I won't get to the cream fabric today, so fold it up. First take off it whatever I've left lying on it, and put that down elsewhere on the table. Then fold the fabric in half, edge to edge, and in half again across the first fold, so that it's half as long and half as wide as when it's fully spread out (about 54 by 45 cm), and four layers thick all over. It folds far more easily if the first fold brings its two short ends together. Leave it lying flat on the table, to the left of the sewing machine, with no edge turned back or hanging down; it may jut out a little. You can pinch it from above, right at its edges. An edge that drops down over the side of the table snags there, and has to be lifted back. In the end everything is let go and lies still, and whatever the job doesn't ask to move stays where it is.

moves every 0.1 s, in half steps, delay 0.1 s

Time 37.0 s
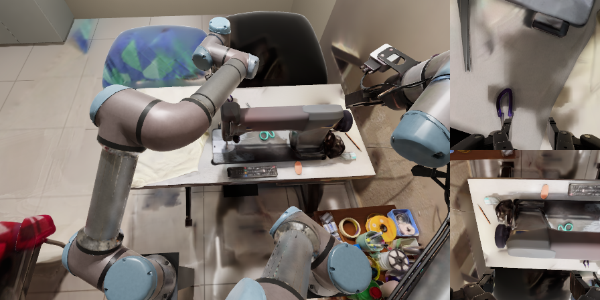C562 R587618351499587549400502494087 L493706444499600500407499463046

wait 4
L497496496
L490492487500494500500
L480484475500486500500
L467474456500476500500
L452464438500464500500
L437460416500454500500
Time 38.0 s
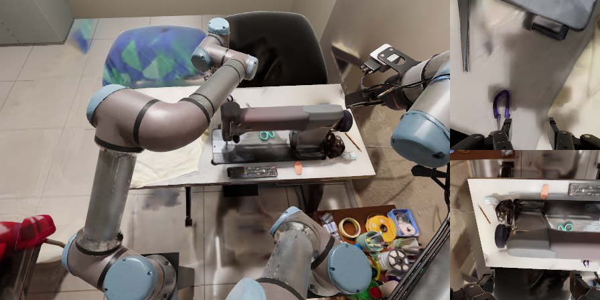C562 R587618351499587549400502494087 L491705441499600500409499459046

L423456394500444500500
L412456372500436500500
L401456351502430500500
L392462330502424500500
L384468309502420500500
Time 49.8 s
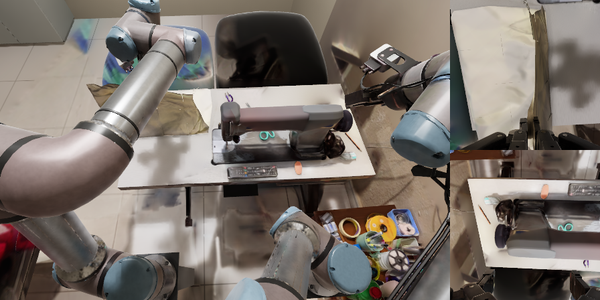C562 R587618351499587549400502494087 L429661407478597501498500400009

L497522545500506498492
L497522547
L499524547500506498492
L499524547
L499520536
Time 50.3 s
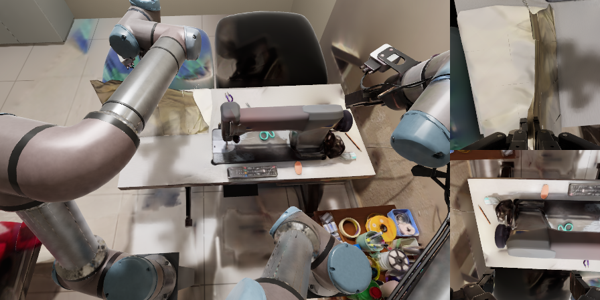C562 R587618351499587549400502494087 L428664414479598502495501400009

L499522536498504498492
L497524535
L497528537497504496492
L497530537
L498532539499504496492
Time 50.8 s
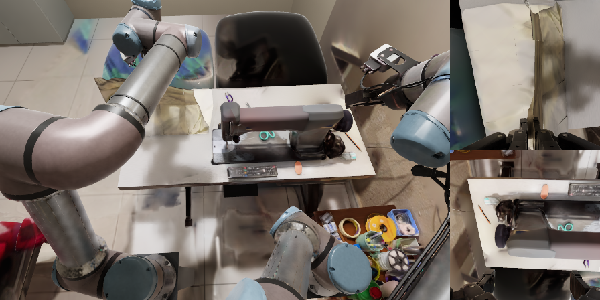C562 R587618351499587549400502494087 L428667420480598501493500400009

L498534541
L498534541499506496492
L498534541500506498492
L499528533
L499530531500504498492
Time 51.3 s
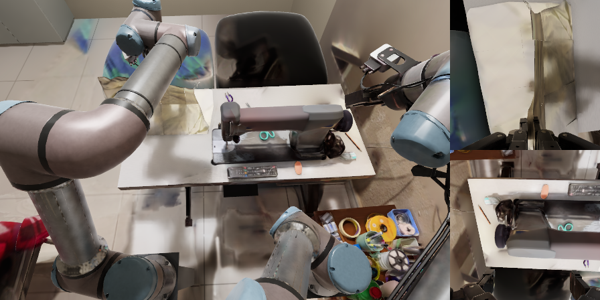C562 R587618351499587549400502494087 L428672425481598502491500400009

L499532531
L499536531499504496492
L499540533
L499542533499504496492
L499542533499504496492
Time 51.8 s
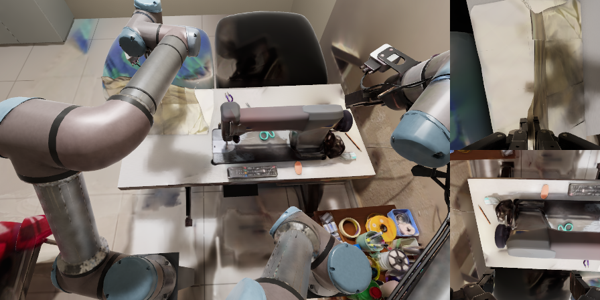C562 R587618351499587549400502494087 L428675429483598502489500401009

L497542533499504496492
L497542533499504496492
L498534527
L498536525499502496492
L499538522499502496492
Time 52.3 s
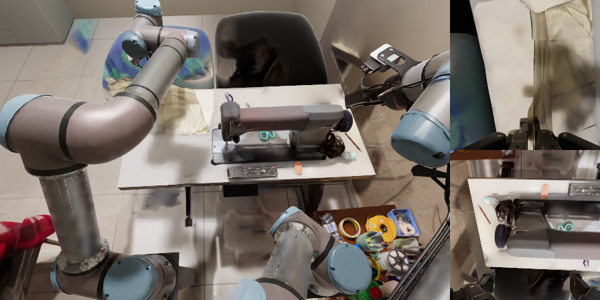C562 R587618351499587549400502494087 L427681435485599502487500401009

L500542524499502496492
L500544524497502494492
L500546524497504494492
L498546525497504494492
L498548525
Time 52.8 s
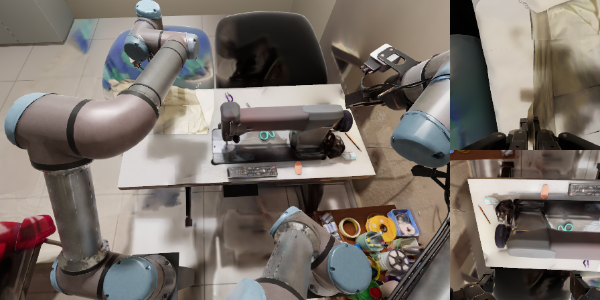C562 R587618351499587549400502494087 L427686438487599502486500401009

L498548525
L499540520499502496492
L499540518
L498542516499502496492
L500546516
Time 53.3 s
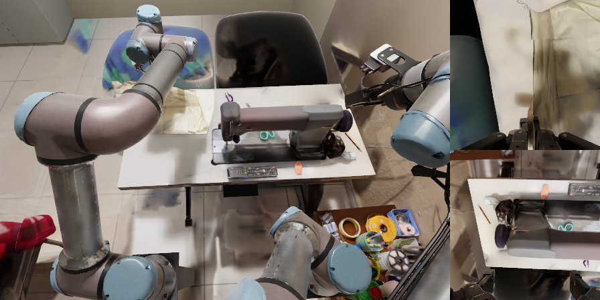C562 R587618351499587549400502494087 L427693441489599502484500401009

L500548516499502494492
L500550516499502494492
L498552516499502494492
L498552516499502494492
L498552516
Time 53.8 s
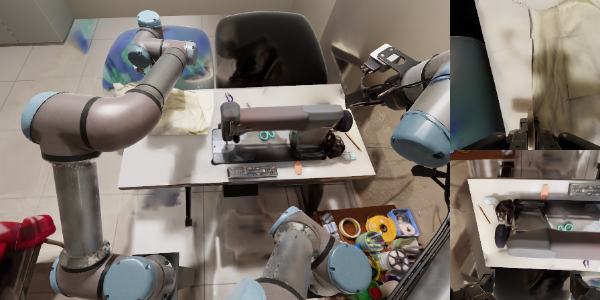C562 R587618351499587549400502494087 L427699444492600502483500401009

L500542512
L500544510497502496492
L500544510
L499548508497502494492
L499550508499500494492
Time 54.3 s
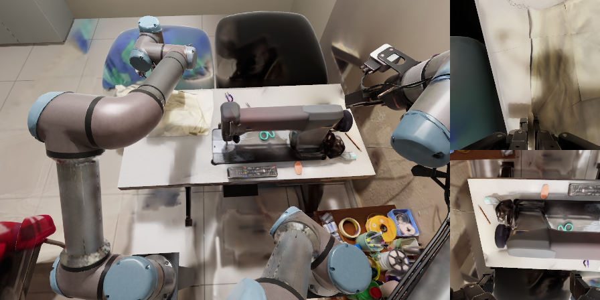C562 R587618351499587549400502494087 L427706446494600501482500402009

L499550508499500494492
L499548506
L499546506499500496492
L499542504497500496492
L500540502
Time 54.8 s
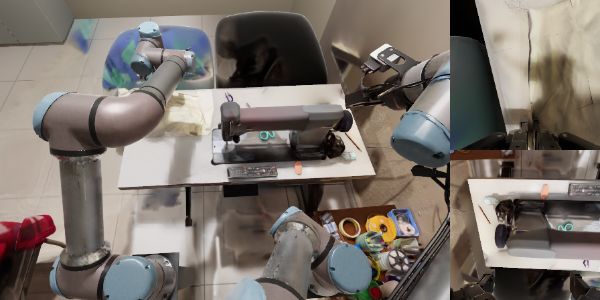C562 R587618351499587549400502494087 L427712447497600501482501402009

L500536502497502496492
L500528502
L500520502500500498524
L500514502500500498524
L500510500500500500524
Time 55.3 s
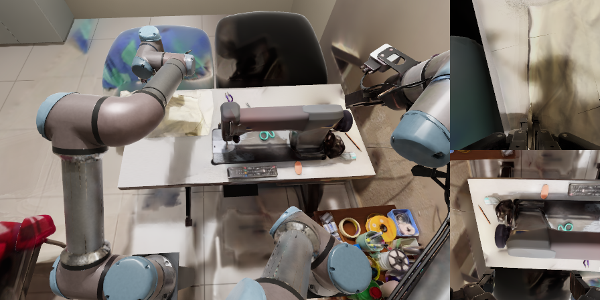C562 R587618351499587549400502494087 L427716448498600500482500402009

L500508500500500500524
L500508498498500500520
L500506498
L500506498
hold
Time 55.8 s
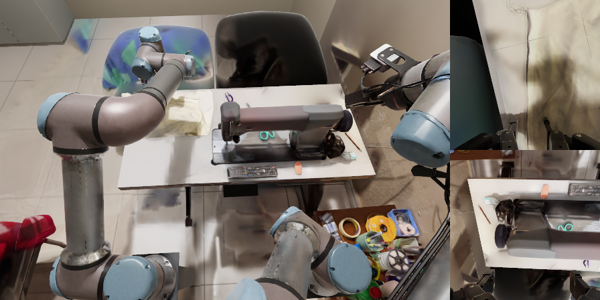C562 R587618351499587549400502494087 L427717448498600500482500402033

hold
hold
hold
hold
hold
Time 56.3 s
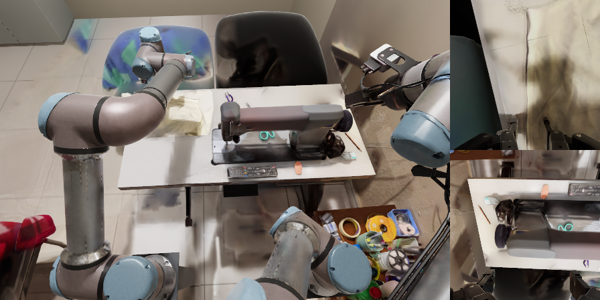C562 R587618351499587549400502494087 L427717448498600500482499402033

L500474500
L500450500
L500450500
L500454502
L500468500
L500482500
L500488500
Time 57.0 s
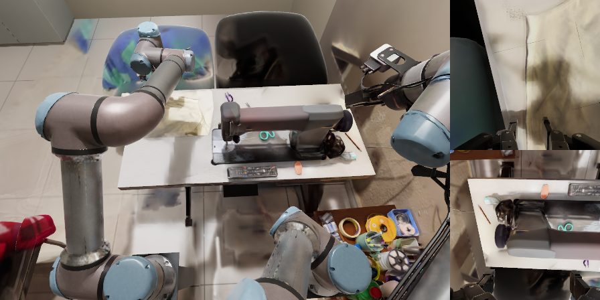C562 R587618351499587549400502494087 L427712448498600499482499402033

L500490500
L500492500
L500496500
hold
hold
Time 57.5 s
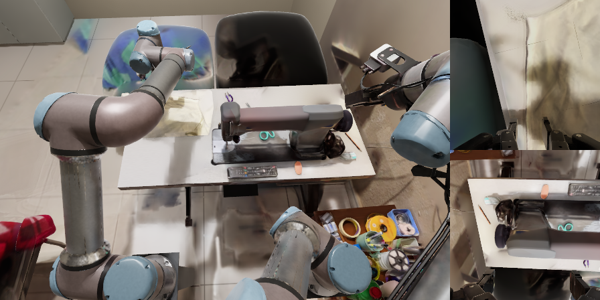C562 R587618351499587549400502494087 L427711448498600500482499402033

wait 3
L498502500
L492502499500506500500
L481502497500512500500
L469500495500520500500
L454500493500530500500
L442496491500538500500
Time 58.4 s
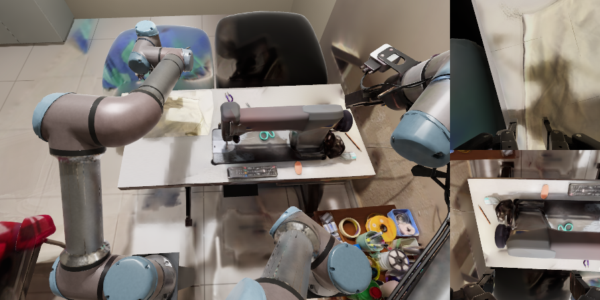C562 R587618351499587549400502494087 L425711447498600500478500403033

L431494488500546500500
L421494486500552500500
L412494481500560500500
L406494478500564498500
L399494475500568498500
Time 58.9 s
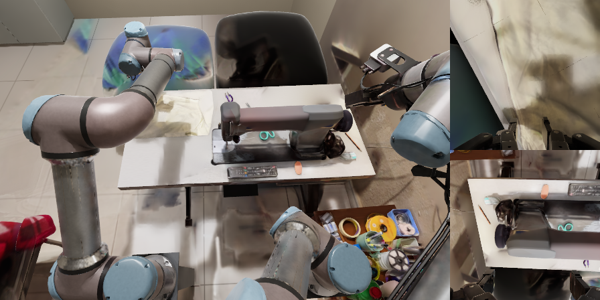C562 R587618351499587549400502494087 L414711445498600500455499411033

L395494473500572498500
L392492470500574498500
L392492468500576500500
L392492466500576500500
L395492463500576500500
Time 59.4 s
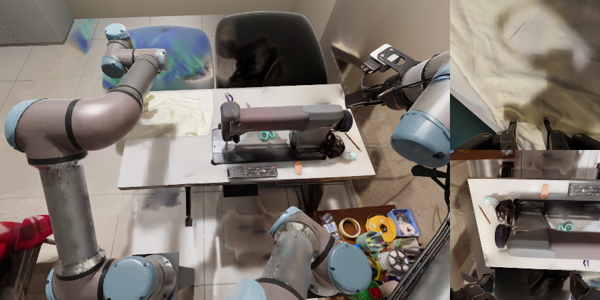C562 R587618351499587549400502494087 L399710441499600500425500433033

L397494463500574500500
L401494462500570500500
L408494463500566500500
L414494464500562500500
L422494465500558500500
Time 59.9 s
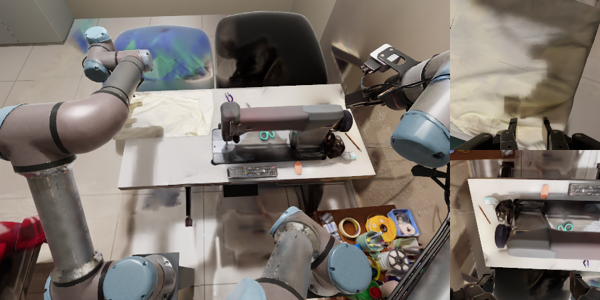C562 R587618351499587549400502494087 L384709436499600500406500466033

L431494470500550498500
L441496472500544498500
L452496479500534500500
L467496483500524500500
L478498489500516500500
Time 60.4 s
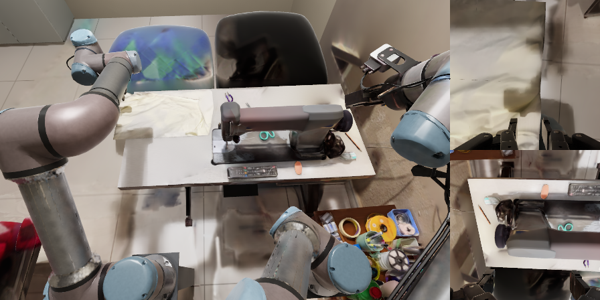C562 R587618351499587549400502494087 L374709432500600500401500489033

L487498494500510500500
L493498497
L496498499
hold
hold
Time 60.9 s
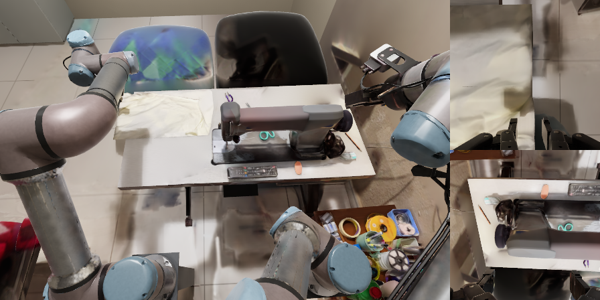C562 R587618351499587549400502494087 L372709430500600500400500496033

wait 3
L502508502
L502516502
L502522500
L504530499
L504534497
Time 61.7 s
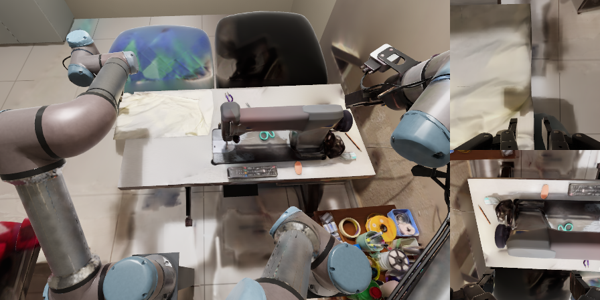C562 R587618351499587549400502494087 L371709430500600501400500496033

L504536497
L504532497
L504530497
L504528497
L504528497
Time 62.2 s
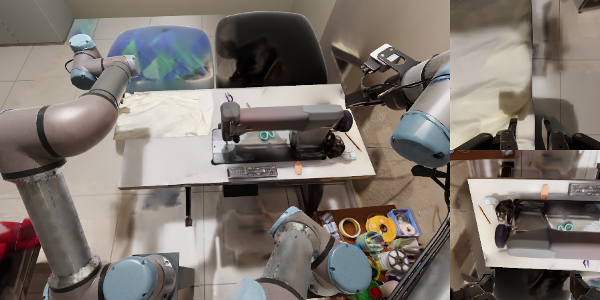C562 R587618351499587549400502494087 L372713430500600501400500496033

L502526498
L502524498
L502522498
L502522498
L502520498
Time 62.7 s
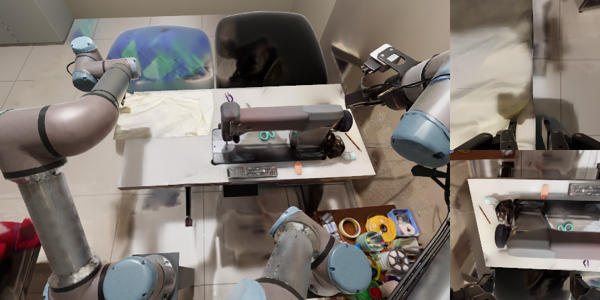C562 R587618351499587549400502494087 L372715430500600501400500496033

L502520498
L502520498
L502518498
L502518498
L502518498
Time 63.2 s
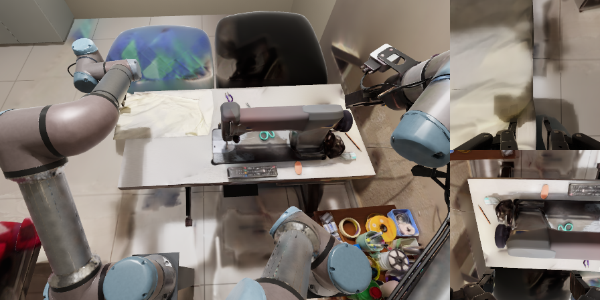C562 R587618351499587549400502494087 L372716430500600501400500496033

L502518498
L502518498
L502518498
L502518498
L502516498
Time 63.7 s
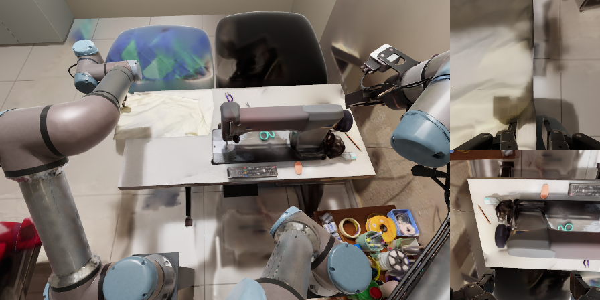C562 R587618351499587549400502494087 L372718430500600501400500496033

L502514498498498500468
L502514498498498500468
L502512498498498500468
L502510500
L502506500500500500476
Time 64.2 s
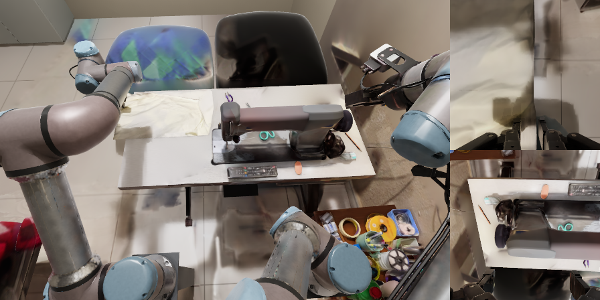C562 R587618351499587549400502494087 L372719430500600500400500496024

L502504500500500500492
L502500500500500500492
L500500500500500500492
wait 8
L498462500
L496428499
L504382499
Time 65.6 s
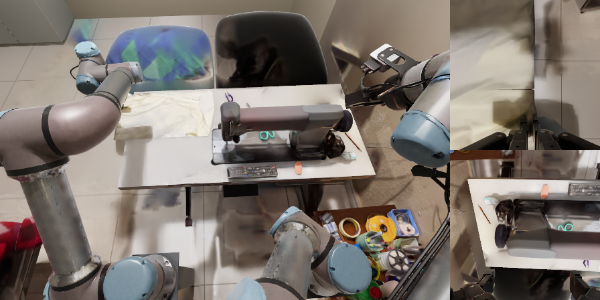C562 R587618351499587549400502494087 L372719430500600500400500495009

L510342502500500500492
L529322504
L529356502
L543352504498498500492
L565358504
